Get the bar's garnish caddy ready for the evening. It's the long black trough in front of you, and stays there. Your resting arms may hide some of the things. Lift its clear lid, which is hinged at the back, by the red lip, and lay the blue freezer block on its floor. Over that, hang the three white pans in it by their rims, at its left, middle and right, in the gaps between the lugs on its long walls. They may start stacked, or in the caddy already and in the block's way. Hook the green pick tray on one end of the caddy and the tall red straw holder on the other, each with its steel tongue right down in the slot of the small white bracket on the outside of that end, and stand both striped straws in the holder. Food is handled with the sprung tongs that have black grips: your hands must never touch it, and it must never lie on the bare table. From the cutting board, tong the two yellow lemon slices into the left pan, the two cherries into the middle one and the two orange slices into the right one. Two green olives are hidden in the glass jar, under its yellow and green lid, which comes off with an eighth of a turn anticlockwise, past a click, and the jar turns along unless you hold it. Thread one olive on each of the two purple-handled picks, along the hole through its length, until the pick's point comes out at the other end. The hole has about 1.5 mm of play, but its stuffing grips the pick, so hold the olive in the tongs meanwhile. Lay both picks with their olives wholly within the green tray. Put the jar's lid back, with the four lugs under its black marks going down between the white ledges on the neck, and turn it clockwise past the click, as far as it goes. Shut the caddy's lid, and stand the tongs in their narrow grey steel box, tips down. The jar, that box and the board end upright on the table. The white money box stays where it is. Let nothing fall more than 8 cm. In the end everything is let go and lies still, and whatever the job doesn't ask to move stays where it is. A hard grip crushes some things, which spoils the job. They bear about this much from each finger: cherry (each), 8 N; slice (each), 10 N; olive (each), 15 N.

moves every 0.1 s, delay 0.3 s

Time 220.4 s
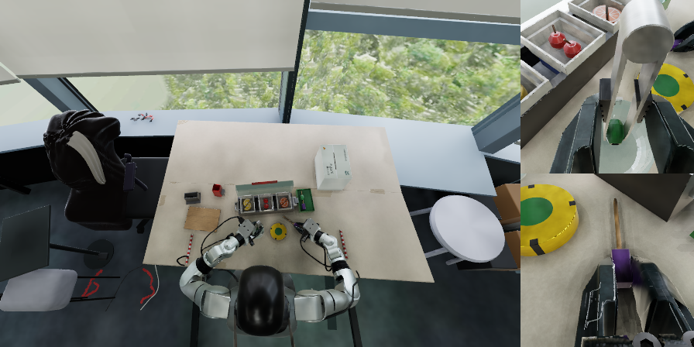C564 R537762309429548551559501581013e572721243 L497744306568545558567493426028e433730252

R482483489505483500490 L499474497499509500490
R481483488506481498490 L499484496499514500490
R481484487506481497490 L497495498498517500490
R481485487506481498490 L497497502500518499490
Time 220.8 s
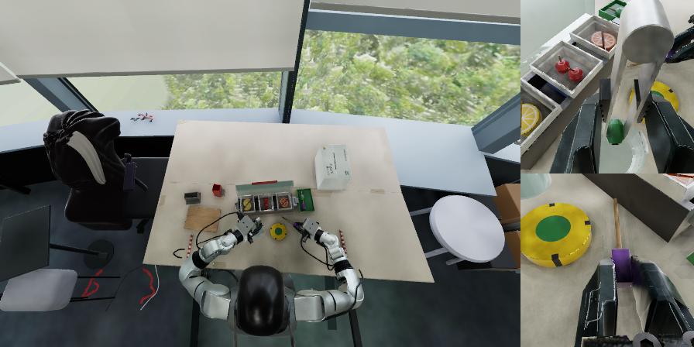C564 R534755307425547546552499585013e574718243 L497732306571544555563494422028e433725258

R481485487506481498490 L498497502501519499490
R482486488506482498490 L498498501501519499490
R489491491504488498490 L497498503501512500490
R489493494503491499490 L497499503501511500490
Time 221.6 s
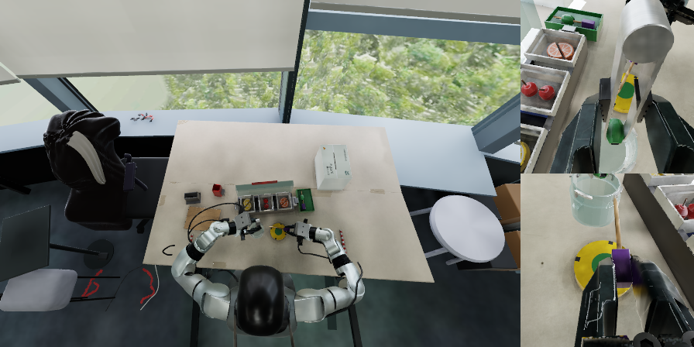C564 R523746301414546521516486598013e574716247 L497729303587545520526492404028e429717261

R490499499 L497499503501507500490
R491498501500499500490 L497498503501507500490
R491497501 L498497503501507499490
R493498501 L498497503501504499490
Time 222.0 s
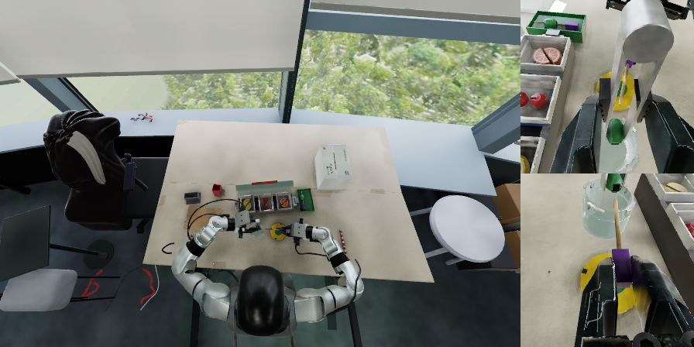C564 R519745299413546516510485598013e574716248 L497729302589545508513492401028e430715263

R496499501 L498498502501509499490
R498499501 L498497501502515499490
R499499501 L498497503502511500490
R499499501 L497499503501505500490
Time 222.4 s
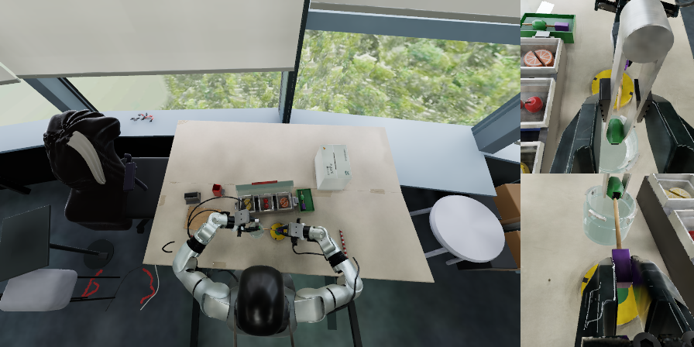C564 R516744299413547515509485598013e573716249 L497730302590545500504491400028e431715265

L498498503
L499497504
L499496504
L499496504
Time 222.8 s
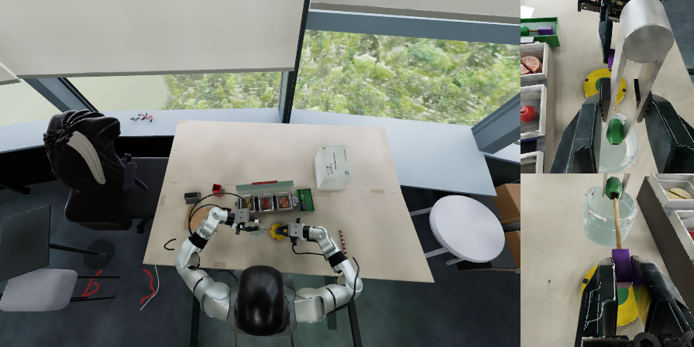C564 R516744299413547515509485598013e573716249 L496730301589545489492492401028e432714267

L499496503
L500497502
L500498501
hold
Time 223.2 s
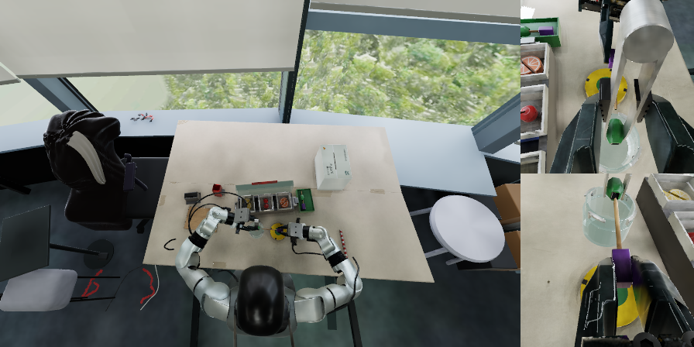C564 R516744299413547515509485598013e573716250 L496730302589545489492492401028e433714268

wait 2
R498501502
R496502504
R496502504
R497502502
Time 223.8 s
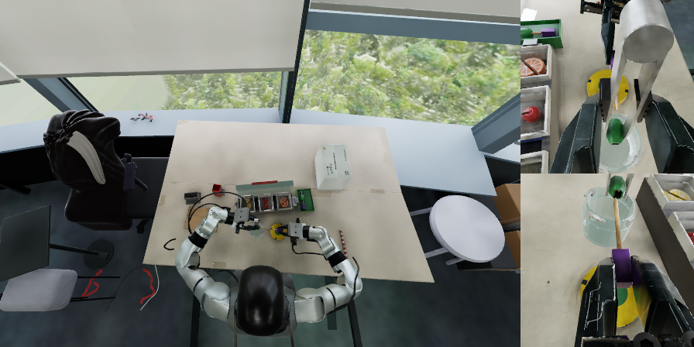C564 R516744299413546515508484598013e573716250 L496729302589544490492493401028e433714268

R499502500
R499501500
hold
hold
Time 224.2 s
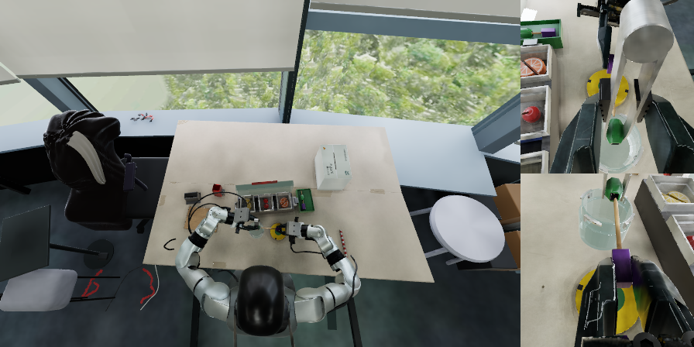C564 R514744301413546515509484598013e572717251 L496729302589544490492493401028e433714268

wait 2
R498500500
R496500500
R495500500
R495500500
R495500500
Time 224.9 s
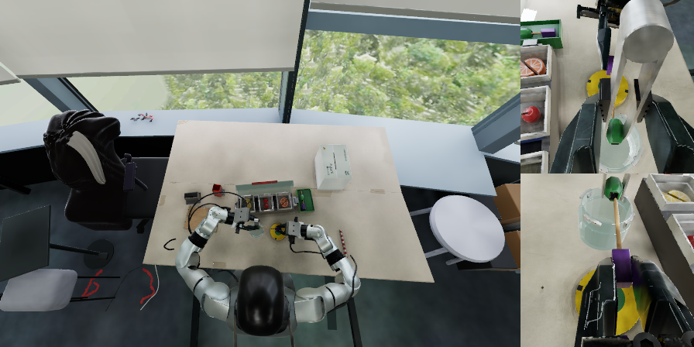C564 R514745301413547515509485598013e572717251 L496729302589544490492493401028e433714268

R495500500
R496500500
hold
hold
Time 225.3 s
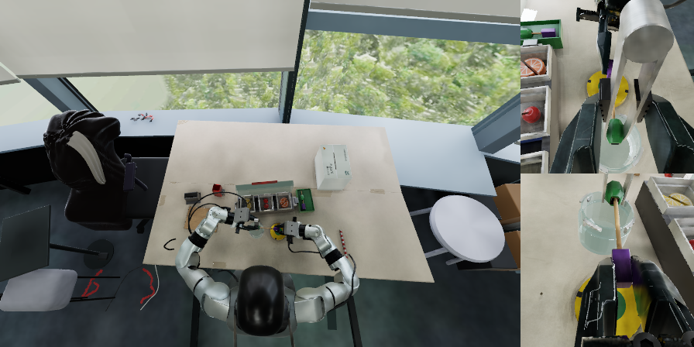C564 R512745301413547515509485598013e572717252 L496729302589544490492493401028e433714268

hold
hold
R498500500
R496500500
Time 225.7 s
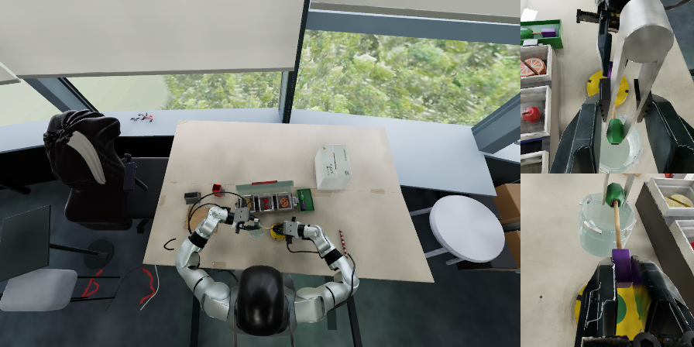C564 R511745301413547515509485598013e571717252 L496729302589544490492493401028e433714268

R494500500
R494500500
R491500500
R488500500
R491500500
R493501500
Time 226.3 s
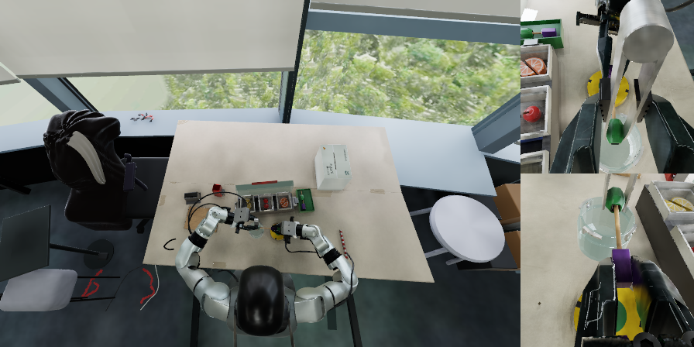C564 R509745301413547515509485598013e571718253 L496729302589544490493493401028e433714268

R493501500
R492500500
R492500500
R491500500
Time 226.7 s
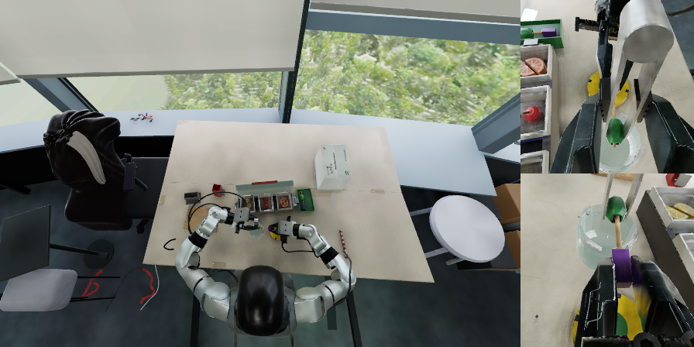C564 R506745301413547515509485598013e570719255 L496729302589544490492493401028e433714268

R491500500
R494500500
R497500500
hold
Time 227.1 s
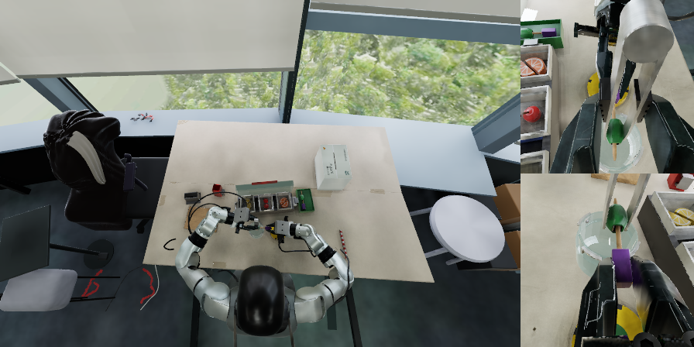C564 R503745302413547515509485598013e568719256 L496729302589544490492493401028e433714268

hold
hold
L500500500500500500509
hold
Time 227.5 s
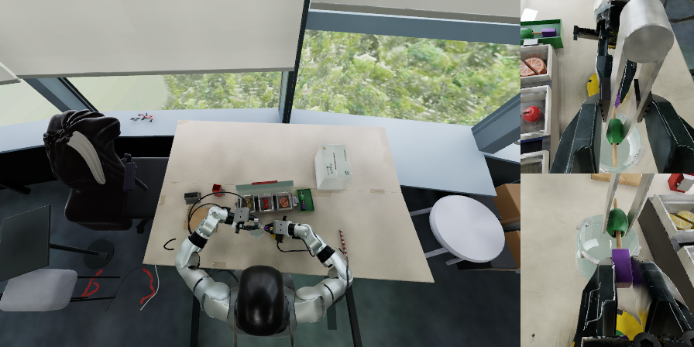C564 R502745302413547515509485598013e568720256 L496729302589544490492493401028e433714268

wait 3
L500494500
L500487500
L499483500
L499483500
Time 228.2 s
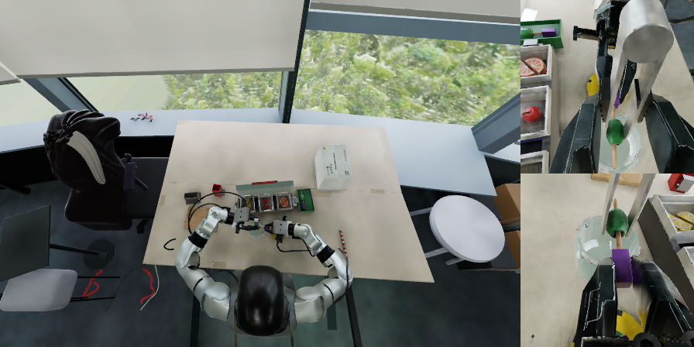C564 R502744302413547515509485598013e568720257 L496729302589544490492493401028e433713268

L499489500
L499496500
hold
hold
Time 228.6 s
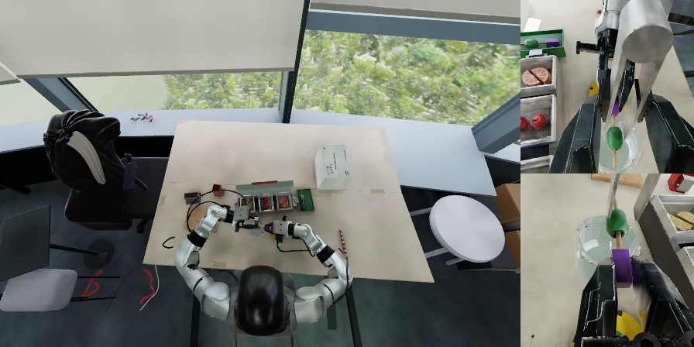C564 R502744302413547515509484598013e568720257 L496723302589544490492494401028e433711269

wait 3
R509498506499507500490 L487501506500491500500
R519496513497515501490 L475501513500484500500
R526495518496521502490 L468501516500479500500
R527494519495522503490 L469499517501479499500
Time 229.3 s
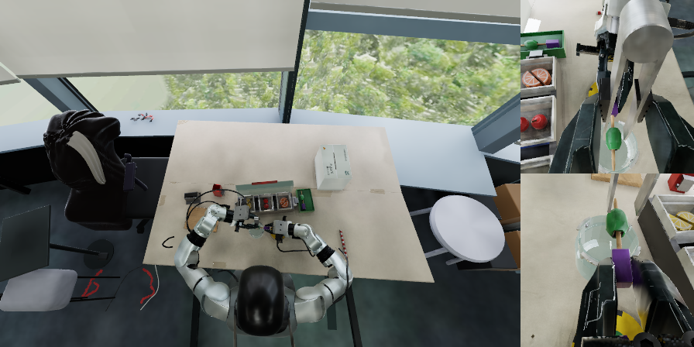C564 R502744302413547516509484598013e568719256 L496723303589544491493493400028e432711268

R528494519495522502490 L469499517501479499500
R529494519495522502490 L469499518501479499500
R529495518495523502490 L468498518502479499500
R529496517495523503490 L467499518501478499500
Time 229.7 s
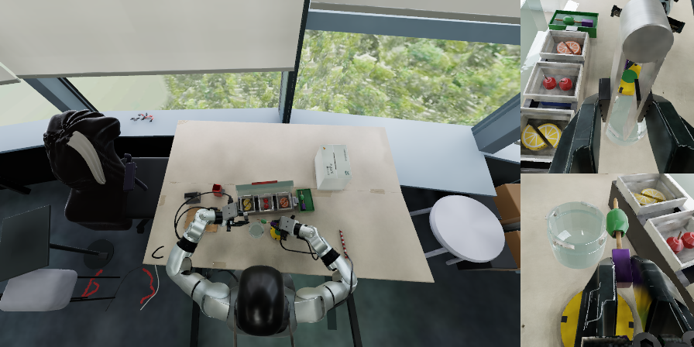C564 R511744307418547533531488594013e571718253 L485724308589545512518492402028e427710262

R529496517495523503490 L466499519502478499500
R530497517496522502490 L466499519501478500500
R530498517496522502490 L464499519501478500500
R531499516495523502490 L463500519501477500500
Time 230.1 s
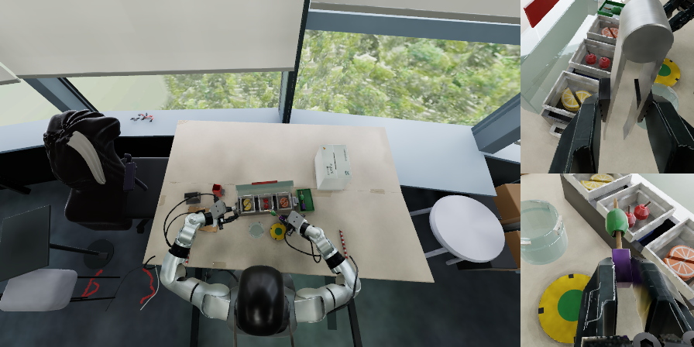C564 R520742313428548551555494583013e573717250 L473725314583544535542492410028e423709256

R531499516495523502490 L463501519501477500500
R531500516495523503490 L463500518501477500500
R531502516495523503490e495508500 L462501518500477500500
R532503515495523503490 L461502517500477500500
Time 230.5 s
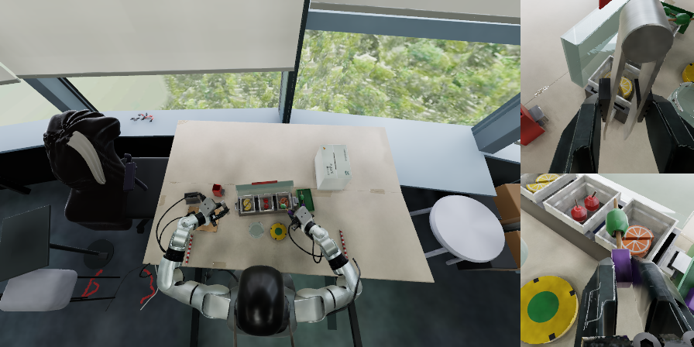C564 R530741318443549566575499566013e573717248 L462725321571544556565492424028e422709252

R533505515494523502490 L462502517500477500500
R534506515494523501490 L462503517500477500500e503509503
R532506515495523502490 L462503517500477500500e504509505
R532507515495523502490 L460503517500477501500
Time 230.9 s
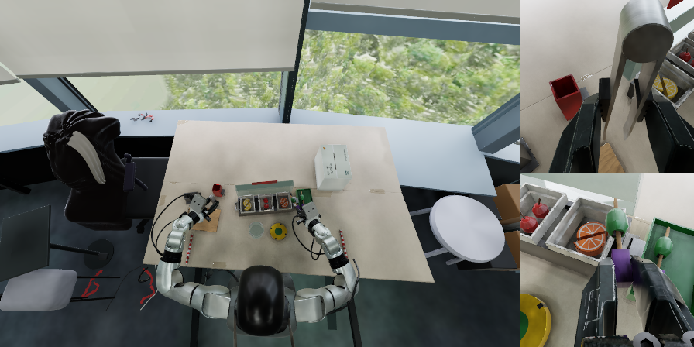C564 R539742324460551576590504544013e572719249 L450725328553543573583493444028e422710251

R525513512496518502490 L458503516499476502500
R520519508496513501490 L460504515499477501500
R513514504498508500490 L460505515499477501500
R509507502499504499490 L462505514499478502500
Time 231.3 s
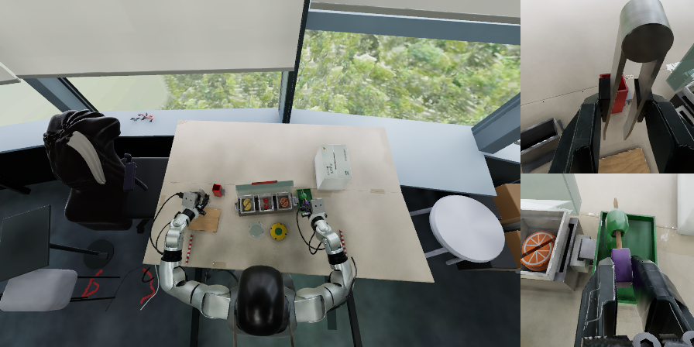C564 R549744329480555581598508519013e569722251 L438726334533542584594492468028e423713253

R504502500 L472505509499484502500
R503501500 L476507506498487502500
R503501500 L478506506498488502500
R503501500 L479505507499489502500
